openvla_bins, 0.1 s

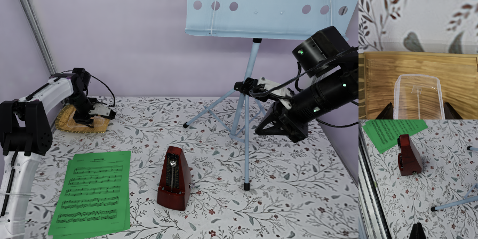R 182 24 524, -56 46 69, 39 -59 70, 0. L -356 2 983, 5 52 86, -12 85 -51, 54. Camera 671, -1 -76 -65

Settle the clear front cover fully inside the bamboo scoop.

128 128 128 128 128 128 0 128 128 128 128 128 128 132
